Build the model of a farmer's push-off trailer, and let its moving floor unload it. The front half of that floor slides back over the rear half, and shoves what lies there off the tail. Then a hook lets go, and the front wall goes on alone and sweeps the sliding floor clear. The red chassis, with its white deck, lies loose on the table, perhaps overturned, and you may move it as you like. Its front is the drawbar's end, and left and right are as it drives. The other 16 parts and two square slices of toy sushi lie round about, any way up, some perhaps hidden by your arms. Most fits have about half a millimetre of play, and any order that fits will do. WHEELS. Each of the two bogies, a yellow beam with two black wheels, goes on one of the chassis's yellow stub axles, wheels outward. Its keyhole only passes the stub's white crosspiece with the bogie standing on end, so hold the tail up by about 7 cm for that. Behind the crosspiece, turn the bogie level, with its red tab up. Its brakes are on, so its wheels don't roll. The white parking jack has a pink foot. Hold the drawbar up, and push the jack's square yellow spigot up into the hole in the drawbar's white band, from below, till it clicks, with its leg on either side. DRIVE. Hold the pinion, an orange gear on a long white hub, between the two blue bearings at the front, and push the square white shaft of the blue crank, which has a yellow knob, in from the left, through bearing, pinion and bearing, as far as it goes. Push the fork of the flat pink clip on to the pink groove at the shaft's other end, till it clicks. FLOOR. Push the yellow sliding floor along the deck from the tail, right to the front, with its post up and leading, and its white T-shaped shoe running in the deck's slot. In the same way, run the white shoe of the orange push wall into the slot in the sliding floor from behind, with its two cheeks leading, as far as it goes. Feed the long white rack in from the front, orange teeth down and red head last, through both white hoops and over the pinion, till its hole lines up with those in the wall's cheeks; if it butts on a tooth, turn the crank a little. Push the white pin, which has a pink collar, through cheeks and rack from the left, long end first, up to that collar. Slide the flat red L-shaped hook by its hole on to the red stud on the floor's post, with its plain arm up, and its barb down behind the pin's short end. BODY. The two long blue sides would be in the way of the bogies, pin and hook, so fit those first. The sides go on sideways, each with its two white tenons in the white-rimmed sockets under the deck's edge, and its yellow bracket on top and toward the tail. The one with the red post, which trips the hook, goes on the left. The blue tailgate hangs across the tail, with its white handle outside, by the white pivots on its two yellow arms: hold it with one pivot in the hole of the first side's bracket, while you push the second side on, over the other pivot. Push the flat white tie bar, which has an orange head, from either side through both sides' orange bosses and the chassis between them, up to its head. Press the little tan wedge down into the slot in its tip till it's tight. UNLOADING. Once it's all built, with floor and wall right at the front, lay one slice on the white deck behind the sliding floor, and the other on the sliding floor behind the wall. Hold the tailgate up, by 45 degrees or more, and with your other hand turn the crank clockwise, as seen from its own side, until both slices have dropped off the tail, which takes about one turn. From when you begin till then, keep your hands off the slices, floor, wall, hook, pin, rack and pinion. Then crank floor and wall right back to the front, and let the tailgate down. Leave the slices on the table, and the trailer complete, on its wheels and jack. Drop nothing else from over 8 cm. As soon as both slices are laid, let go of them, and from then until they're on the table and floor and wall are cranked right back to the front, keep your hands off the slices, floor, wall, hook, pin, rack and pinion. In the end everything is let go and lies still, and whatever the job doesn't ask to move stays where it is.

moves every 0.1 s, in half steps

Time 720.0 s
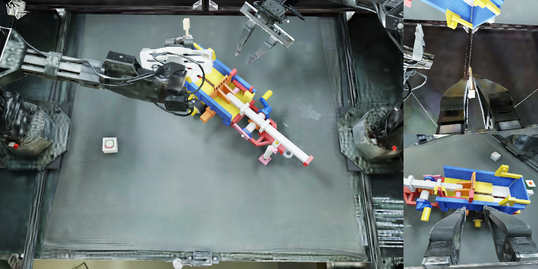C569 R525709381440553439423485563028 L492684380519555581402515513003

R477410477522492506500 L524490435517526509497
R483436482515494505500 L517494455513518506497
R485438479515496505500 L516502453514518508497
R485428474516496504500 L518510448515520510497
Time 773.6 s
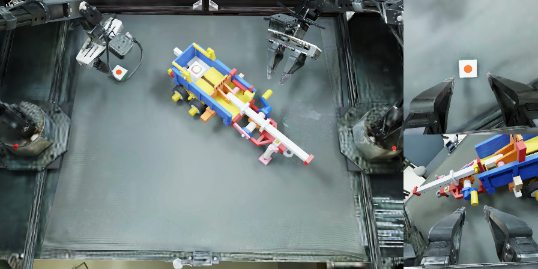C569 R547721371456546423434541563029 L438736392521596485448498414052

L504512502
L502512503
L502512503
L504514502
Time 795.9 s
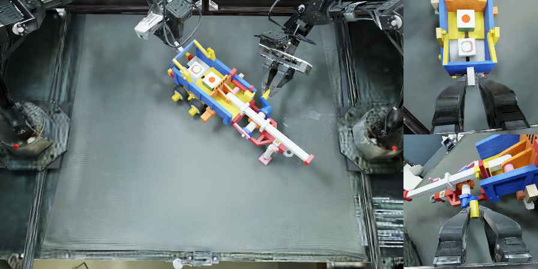C569 R543726364457547423433540562012 L485714393536586464434496425011

L510464494527502521500
L513464490527504521500
L513464490527504521500
L514466489527504521500
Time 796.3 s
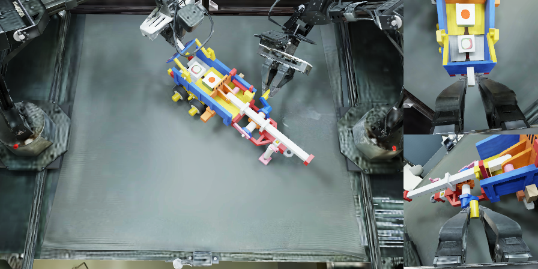C569 R543726364457547423433540562012 L485710392522595477434497425011

L514472489525502522500
L516476488525502522500
L518476487524502521500
L518476487524502521500
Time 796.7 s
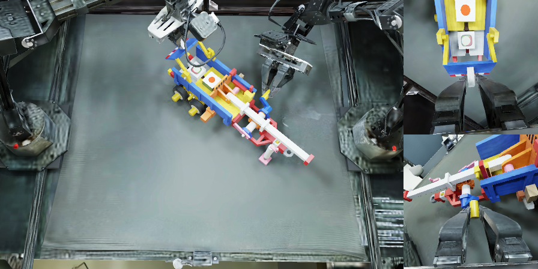C569 R543726364457547423433540562012 L486706391507599491434498425011

L516482488515502514500
L513488490508502505500
L510492494
L510494494
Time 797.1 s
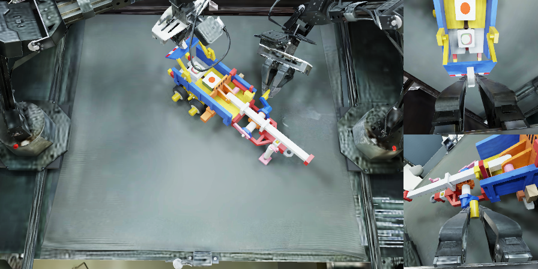C569 R543726364457547423433540562012 L487705391502600495434498425011

L510494494
L512494493
L509494492
L507496491
L504498495
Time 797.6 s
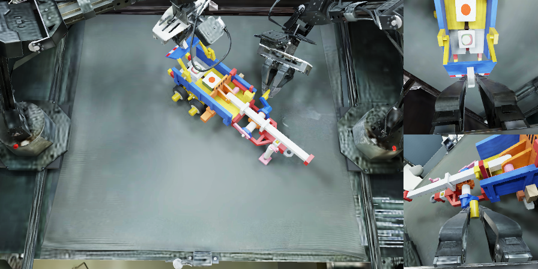C569 R543726364457547423433540562012 L487705391502600496434498425011

L506498494
L502498496
L506500494
L504498495
L506500494
L502500496
L504498495
L502500496
L505500497
L504498495
L504500495
L504500495
L504500495
R497504502 L504498495503502501504
R494508506 L504498495504502502500
R494508506 L504496495
R493514504 L502498496502500503500
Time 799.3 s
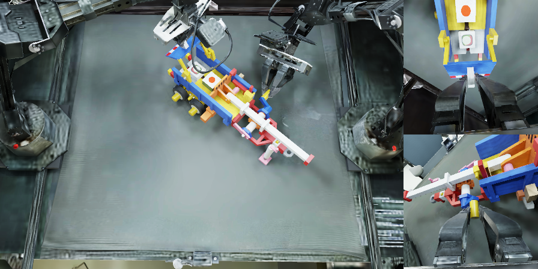C569 R542727364456547423433540562012 L488704390501600498433499425011

R491518508 L501498497503500505500
R492518507
R494518506 L501498497503500505500
R494520506 L499498498503498505500
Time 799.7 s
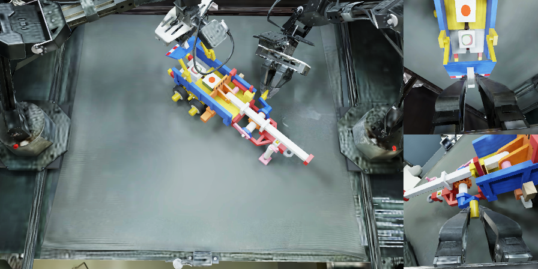C569 R542728364456546423433540563012 L488703390499600500433499425011

R496518505
R496520505
R498522504
R498520504
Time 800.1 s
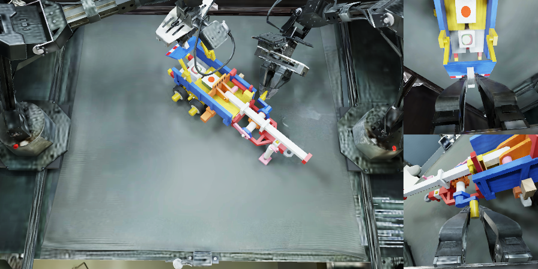C569 R542730365456546423433540563012 L488703390498600500434499425011

R498520501
R500522500
R502522499
R502522496
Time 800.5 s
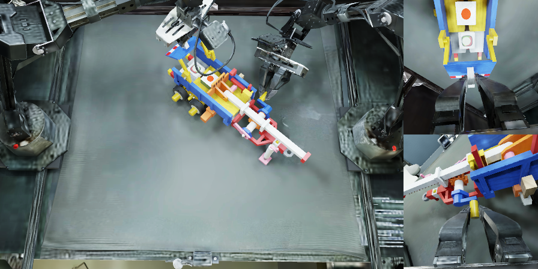C569 R542732365456546423433540563012 L488703390498600500434499425011

R504524495
R505522497
R508524493
R508524493
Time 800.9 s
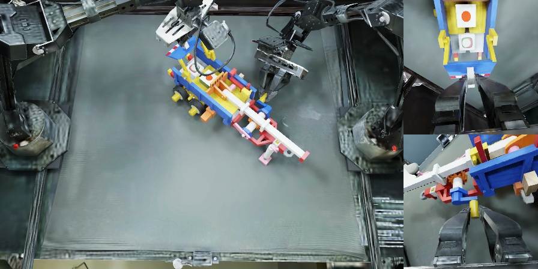C569 R542733364455547424433539563012 L488703390498600500434499425011

R509522492
R511522491
R512522488
R511520491
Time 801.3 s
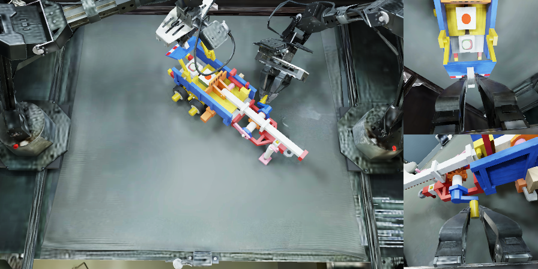C569 R542735364455547424433538563012 L488703390498600500434499425011

R514520489
R516522488
R516520488
R517518485499498494500
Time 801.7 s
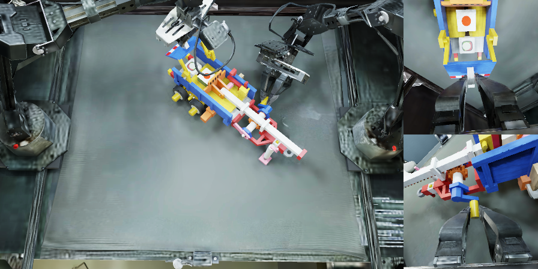C569 R543736363454547424433538564012 L488703390498600500434499425011

R520518483499498494500
R519516484497496495500
R519512484
R522512482
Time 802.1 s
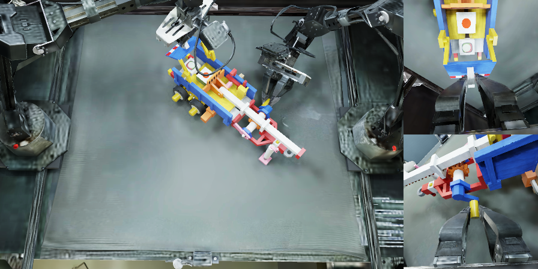C569 R544737362454547425434539564012 L488703389498600500434499425011

R520510483
R520508483
R522506482
R520504483
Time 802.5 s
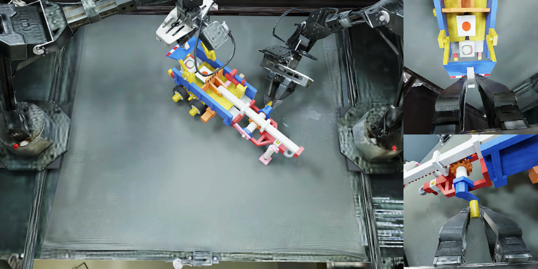C569 R546738361455547424434540564012 L488703389498600500434499425011

R520502483
R521498480
R519500482
R519496484
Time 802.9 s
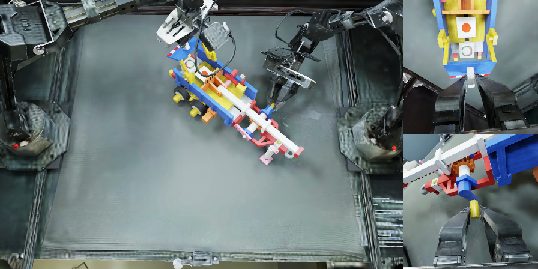C569 R547738359455547424434540564012 L489703389498600500433499425011

R520496483 L498500504
R517494485 L498498504
R517492485 L498498504
R519492484 L498500504
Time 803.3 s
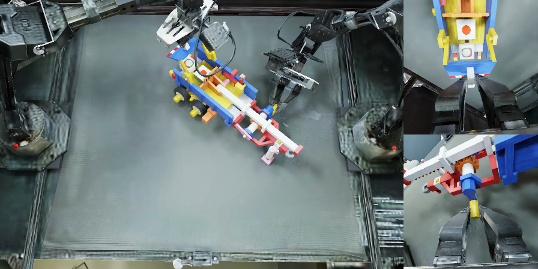C569 R549737358455548424434540564012 L489703389498600500433499425011

R516492484
R515488486
R515486486
R512488486
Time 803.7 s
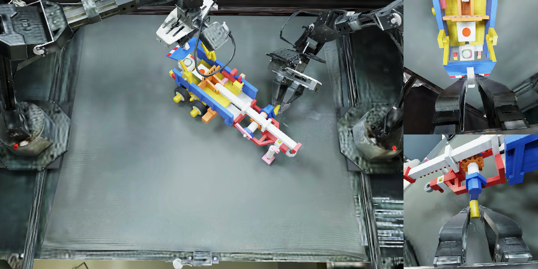C569 R551736357455548424434539564012 L489703389498600500434499425011

R511488487
R512486486
R512488488
R510486489
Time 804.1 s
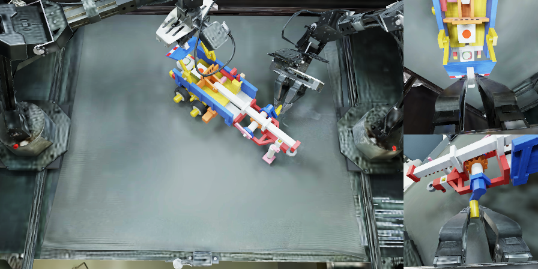C569 R551734356456548424434539564012 L488703389498600500434499425011

R508484490
R507486491
R507486491
R505482492
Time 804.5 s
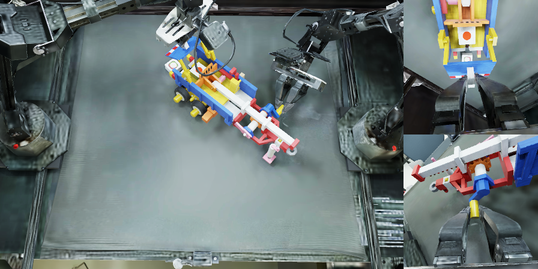C569 R552732355456548424434540563012 L488703390498600500434499425011

R503484493
R501484495
R501484497
R501484497 L502500496
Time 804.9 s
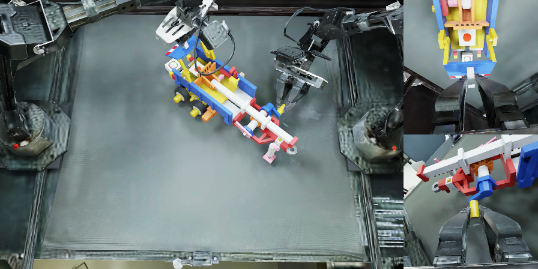C569 R553730355457548423434541563012 L488703390497600500434499425011

R497484499 L502500496
R496482500
R496484500
R491482505
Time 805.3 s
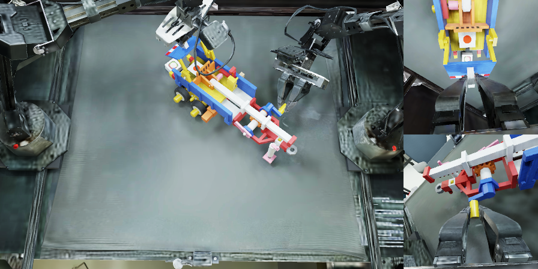C569 R553728354457547423434542562012 L488703390497600500434499425011

R489482509
R486482508
R486484511 L502500496
R482482513 L502498496
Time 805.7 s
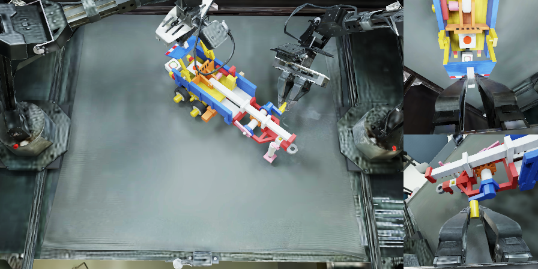C569 R553727355458547422434543562012 L488704390497600500434499425011

R482484513 L504500495
R479482515503502505500 L504500495
R477482516503502505500 L504500495
R476482519506502506500 L505500492
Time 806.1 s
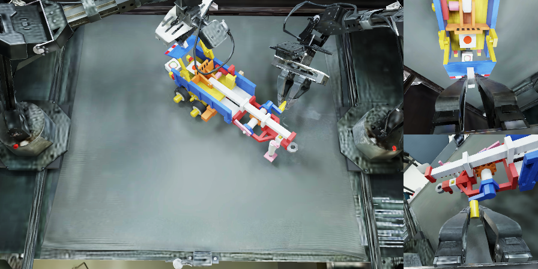C569 R553726355459547422434544561012 L488703390497600501434499425011

R475484520506502506500 L506498494
R471484522504502507500 L505500492
R471484522504504507500 L505500492
R468486524504504507500 L507500491
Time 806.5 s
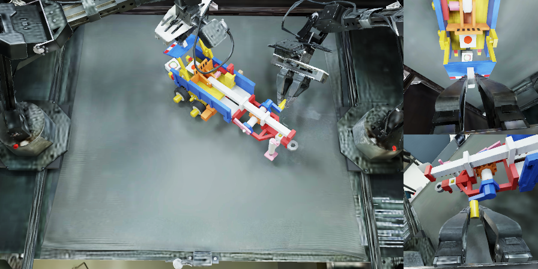C569 R552725356460547421433544560012 L487703391497600501435498424011

R464488526504504507500 L507498491
R500500500500500500500 L500500500500500500500
R500500500 L500500500
hold
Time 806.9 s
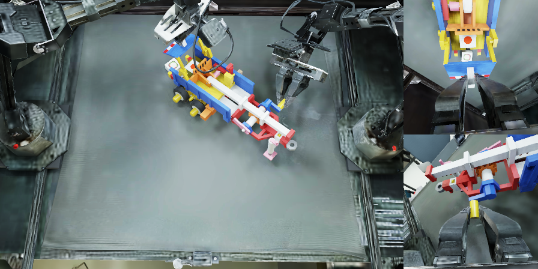C569 R552725356461548421433544560012 L487703391497600500435498424011

R497498502
R498498504
R499502503 L502498496502500503500
R499506503 L506496494505500504500
R499510503 L508496493507500508500
R499512503 L509496495507500508500
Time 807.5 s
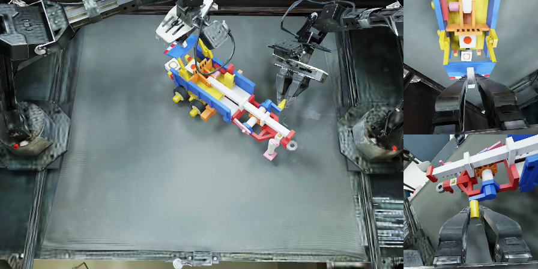C569 R552725356461548421433543560012 L487703390494600503435498424011

R499512503 L508494493507502508500
R498514501 L510494494507500508500
R498514501 L510494494507500508500
R498516501 L510494494507500508500
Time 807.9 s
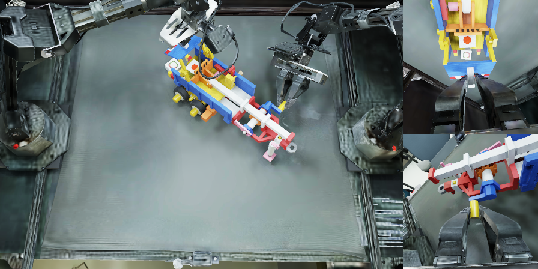C569 R553727356461548421433543560012 L488702389490599506435498424011

R498514501 L510494494507500508500
R498514501 L509494495508500509500
R498514501 L509496495510500508500
R498514504 L510496497510500508500
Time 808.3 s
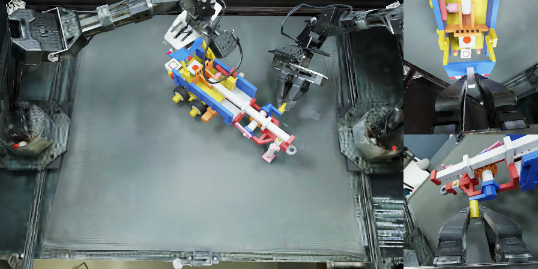C569 R553729355461548421433544560012 L490701388486598510435498424011

R498514504 L510496497507500508500
R498514504 L509494499507500508500
R496514505 L510496497507500508500
R498516504 L509494495510498508500
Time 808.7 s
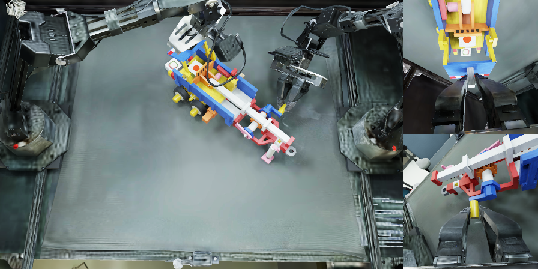C569 R554731355461548421432543559012 L491701387481597513435497424011

R498512504 L509496495508500505500
R497510502 L507496496
R497508502 L507496496
R497508502 L507496496
